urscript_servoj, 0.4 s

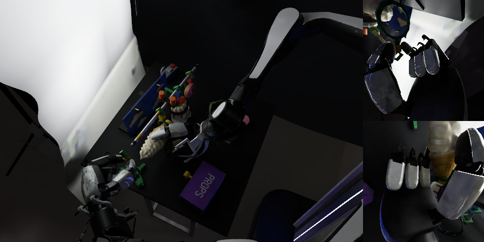R joints -20 -103 71 -42 -63 163, 498 101 86, 99 14 1, -1 4 100, 46, tips 35 106 72, 37 35 78, 22 74 7, 37 72 -7, 50 71 -23. L joints 46 -68 111 38 -47 -60, 528 204 134, -16 -99 -1, 96 -16 -24, 13, tips 25 -90 76, 25 -49 77, 19 -76 9, 34 -74 0, 49 -77 -18. Camera 273 443 832, 21 -50 -84, -92 -40 0
servoj([-0.3498, -1.7966, 1.2464, -0.7309, -1.1023, 2.8524]) # right
rq_move(128) # right
set_thumb([0.035, 0.106, 0.072]) # right
set_index([0.037, 0.035, 0.078]) # right
set_middle([0.022, 0.074, 0.007]) # right
set_ring([0.037, 0.072, -0.007]) # right
set_little([0.050, 0.071, -0.023]) # right
servoj([0.7953, -1.1888, 1.9433, 0.6710, -0.8139, -1.0468]) # left
rq_move(220) # left
set_thumb([0.025, -0.090, 0.076]) # left
set_index([0.025, -0.049, 0.077]) # left
set_middle([0.019, -0.076, 0.009]) # left
set_ring([0.034, -0.074, 0.000]) # left
set_little([0.049, -0.077, -0.018]) # left

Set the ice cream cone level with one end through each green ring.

rq_move(255) # right
set_thumb([0.035, 0.107, 0.072]) # right
servoj([0.7721, -1.1682, 1.8838, 0.6696, -0.7747, -1.0207]) # left
rq_move(255) # left
